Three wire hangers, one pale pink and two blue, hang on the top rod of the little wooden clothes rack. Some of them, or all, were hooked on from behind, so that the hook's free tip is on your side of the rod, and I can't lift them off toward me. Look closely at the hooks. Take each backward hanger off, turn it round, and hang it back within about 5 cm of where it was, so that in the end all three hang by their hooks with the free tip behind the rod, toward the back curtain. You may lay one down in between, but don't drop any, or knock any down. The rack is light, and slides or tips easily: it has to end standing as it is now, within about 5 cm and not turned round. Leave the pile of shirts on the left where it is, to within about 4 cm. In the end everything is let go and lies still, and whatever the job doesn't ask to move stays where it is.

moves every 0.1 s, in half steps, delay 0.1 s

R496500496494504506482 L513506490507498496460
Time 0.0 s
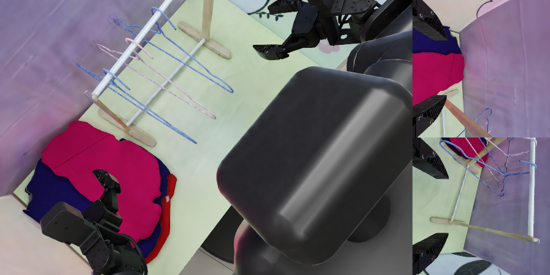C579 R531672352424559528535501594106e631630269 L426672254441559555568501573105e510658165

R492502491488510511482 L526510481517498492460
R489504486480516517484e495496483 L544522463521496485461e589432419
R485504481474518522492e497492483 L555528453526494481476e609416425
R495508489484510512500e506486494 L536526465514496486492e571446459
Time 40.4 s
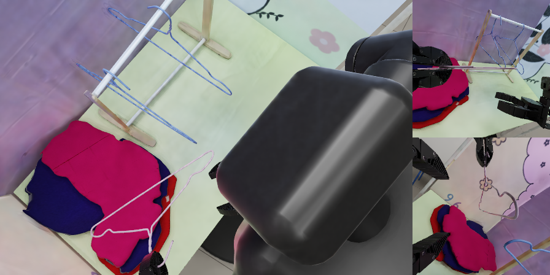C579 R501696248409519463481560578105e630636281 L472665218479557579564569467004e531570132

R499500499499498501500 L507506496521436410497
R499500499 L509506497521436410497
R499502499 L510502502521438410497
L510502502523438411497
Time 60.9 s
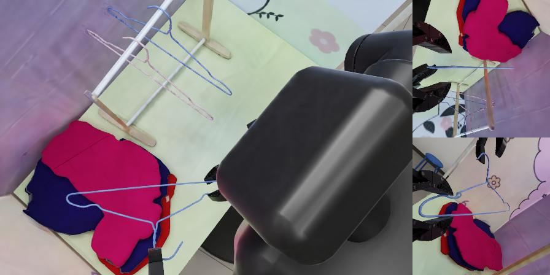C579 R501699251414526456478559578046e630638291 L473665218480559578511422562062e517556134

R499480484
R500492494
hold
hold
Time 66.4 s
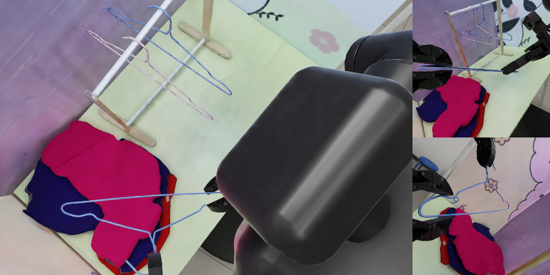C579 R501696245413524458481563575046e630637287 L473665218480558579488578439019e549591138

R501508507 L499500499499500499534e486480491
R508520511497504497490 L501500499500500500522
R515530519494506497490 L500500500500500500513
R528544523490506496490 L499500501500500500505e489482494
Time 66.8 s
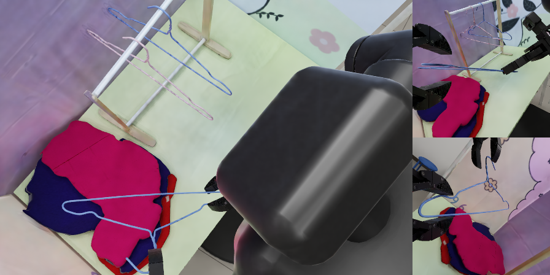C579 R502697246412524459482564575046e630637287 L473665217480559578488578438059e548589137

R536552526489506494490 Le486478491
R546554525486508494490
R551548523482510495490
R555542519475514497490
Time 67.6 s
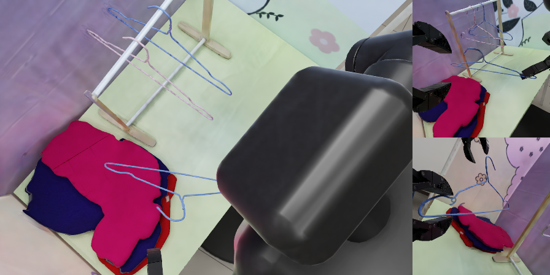C579 R519710254406513468494584554046e631634282 L473665218480559578488578439062e546585136

R542494529473524498490
R529484542475524500490
R516478548473524501490
R489472549474520505490 Le487480496
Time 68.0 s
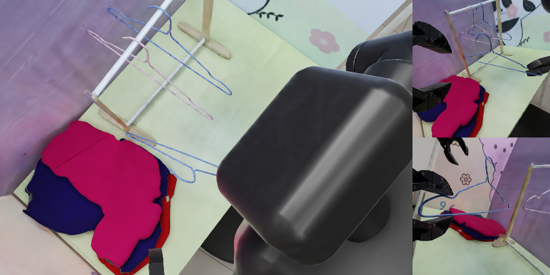C579 R526708260402508482502593536046e633631278 L473665217480559578488578439062e545584136

R471472548477516508490 Le486478494
R453472543480510511490
R444474537484506512490
R439472531486506511490
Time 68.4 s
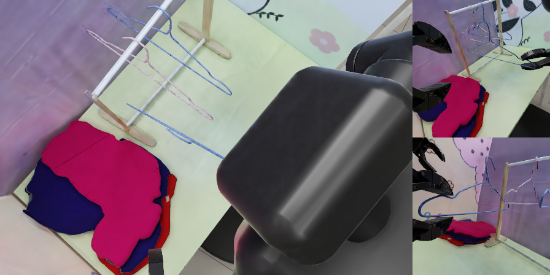C579 R520703269400501491499598520046e633632278 L473666217480559578488578438062e544582135

R437472527487506510490
R436468520489506508490
R437466516487506507490 Le487484496
R440462513487506507490 Le487482496
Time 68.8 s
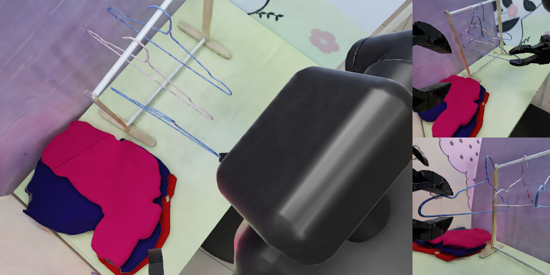C579 R508697274400495496494599511046e629637279 L473665217480559578488578439062e544581135

R445460512489504505490
R466452508494502503490
R486450503
R500456500
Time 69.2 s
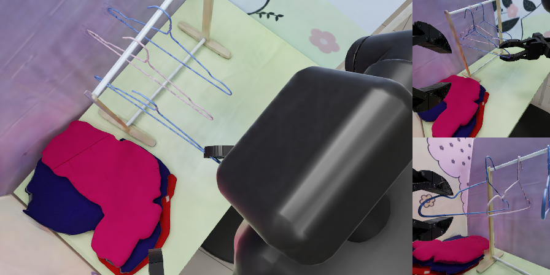C579 R499689276400492498492599506046e628638278 L473666217480559578488578438062e542579135

R503476500
R501482501 Le489486497
R500482503 Le487486496
R500478503
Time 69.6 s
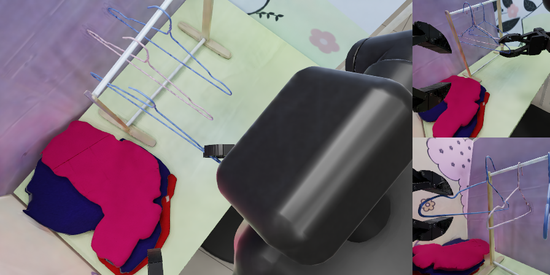C579 R499683275400492498492600505046e630635279 L473665217480559578488578439062e542578134

R503484503
R503488503
R500490503
R500490503
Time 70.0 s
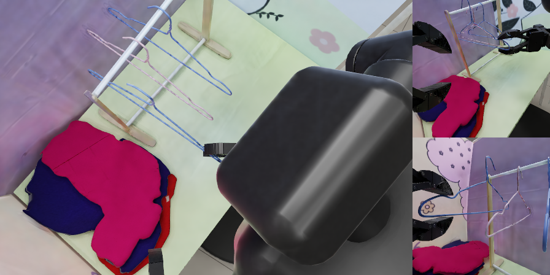C579 R499680276400492498492599505046e632634279 L473666217480559578488578438062e541578134

R501490501
R501492501
R501494501 Le489490497
Le490490496
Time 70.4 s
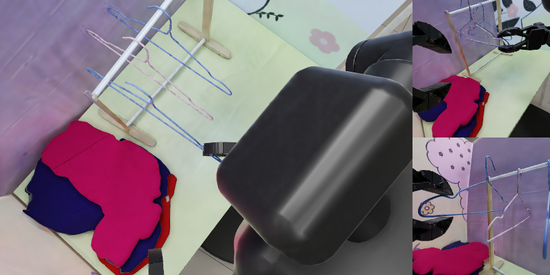C579 R499678276400492498491599505046e632633279 L473665217480559578488578439062e541577134

hold
hold
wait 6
R490488513
R478474524
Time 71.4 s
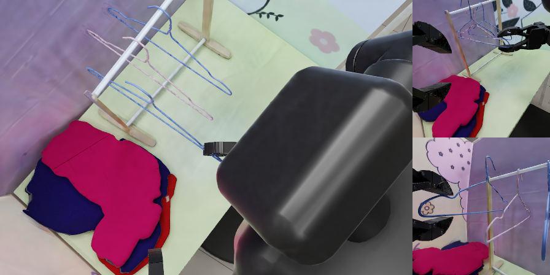C579 R499678276400492498492600505046e632633279 L473665217480559578488578439062e540576134

R467472529
R460480528
R458494529
R458500529
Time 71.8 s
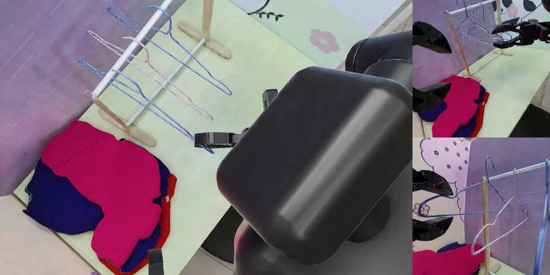C579 R492674281400493498493600505046e631635282 L473665217480559578488578439062e540576134

R461516526
R464526523
R473534518
R481532512
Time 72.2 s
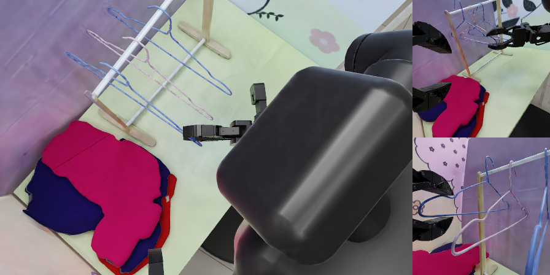C579 R486678286400492498492600506046e626642284 L473665217480559578488578439062e540576134

R487528507
R491516503
R494512500
R496512499
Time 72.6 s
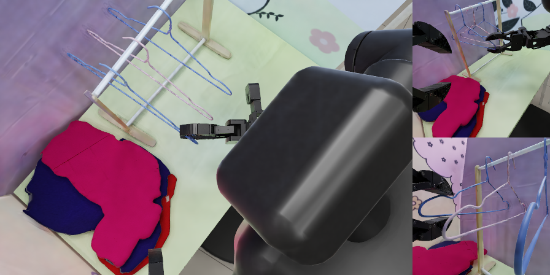C579 R484683288400492498492599506046e622645284 L473665217480559578488578439062e540576134

R496514499
R496510499
R497510497
R497510497
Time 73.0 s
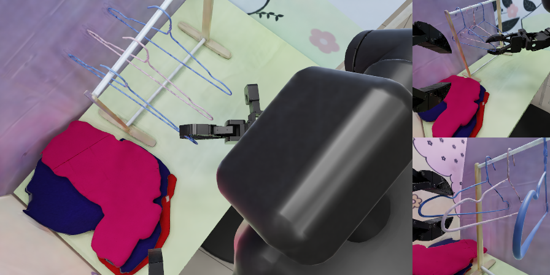C579 R483685288400492498492599506046e621646284 L473665217480559578488578439062e540576134

R497510497e496506513
R497508497e495506515
R497504494
R499502496
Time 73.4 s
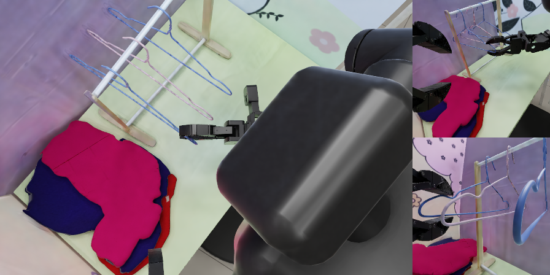C579 R483687288400492499492599506046e620647286 L473665217480559578488578439062e540576134

R499502496
hold
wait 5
R501502499499500499540
R501500499499500499540
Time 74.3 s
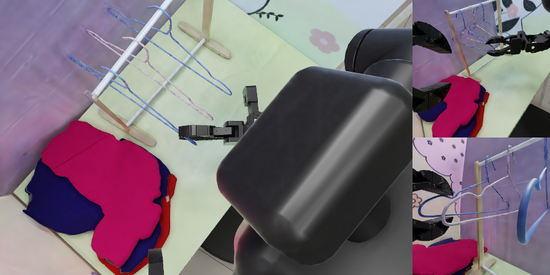C579 R483687288400492498492599506047e620647286 L473665217480559578488578439062e540576134

R508500500500500500540
R516498502500500500523
R532502502500502500510
R547502505
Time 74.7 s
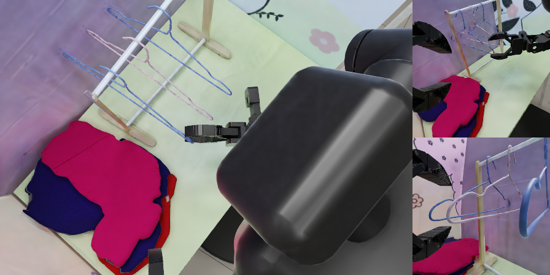C579 R485687287400492498492600505086e622646286 L473665217480559578488578439062e540576134

R554506504
R552504505
R531502506
R527502505
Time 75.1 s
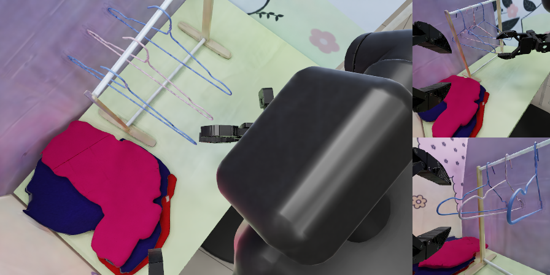C579 R494688287400492499492600505087e627641286 L473665217480559578488578439062e540576134

R530500505
R532502505
R520502506
R515500505
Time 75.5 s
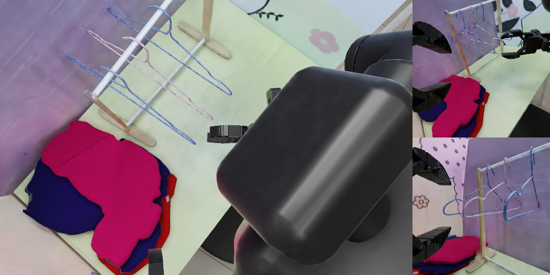C579 R499689287400492499492600505087e629638287 L473665217480559578488578439062e540576134

R515500505
R518500505
R514500506
R513500504
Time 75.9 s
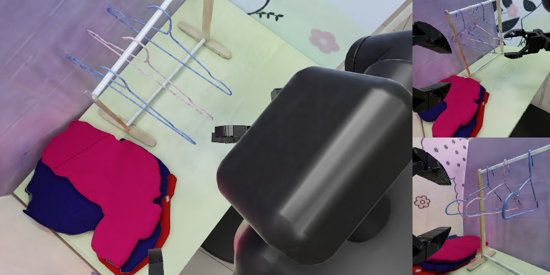C579 R502689287400492499492600505087e631637287 L473665217480559578488578439062e540576134

R510500504
R510500504
R511500506
R508500506
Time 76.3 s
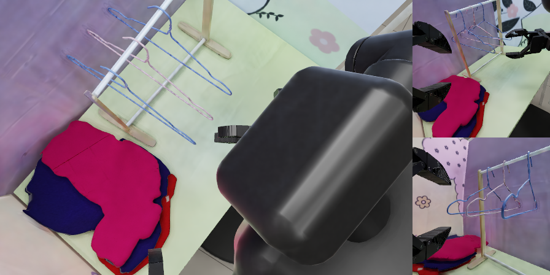C579 R504689287400492499492600505087e631636288 L473665217480559578488578439062e540576134

R504500504
R501500504
R501500504
hold
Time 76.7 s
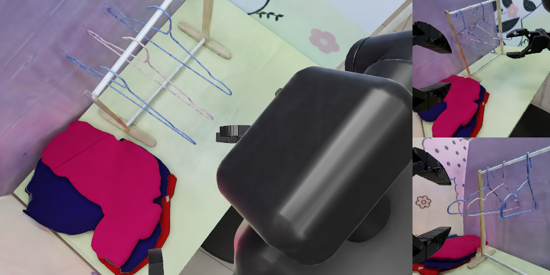C579 R505689287400492499492600505087e632635288 L473665217480559578488578439062e540576134

hold
hold
hold
hold
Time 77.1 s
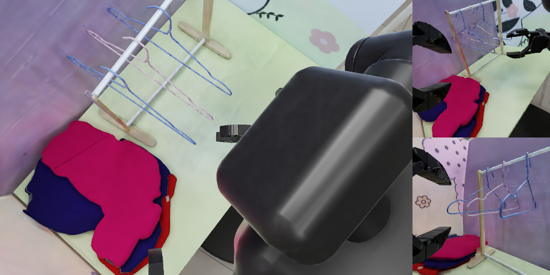C579 R505689288400492499492600505087e632635288 L473665217480559578488578439062e540576134

hold
hold
hold
hold
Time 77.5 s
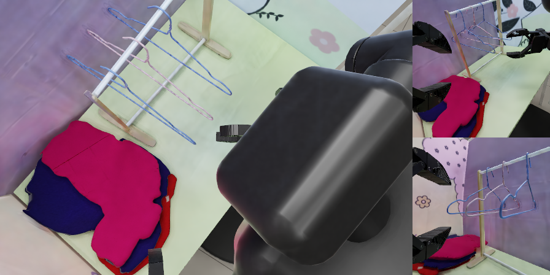C579 R505689288400492499492600505087e632635288 L473665217480559578488578439062e540576134

hold
hold
hold
hold
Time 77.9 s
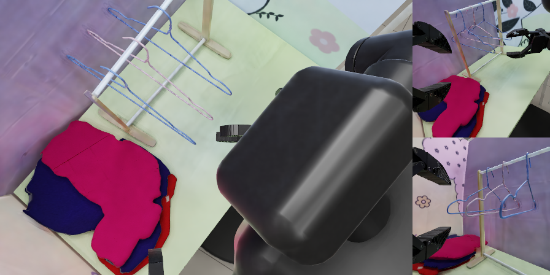C579 R505689288400492499492600505087e632635288 L473665217480559578488578439062e540576134

done
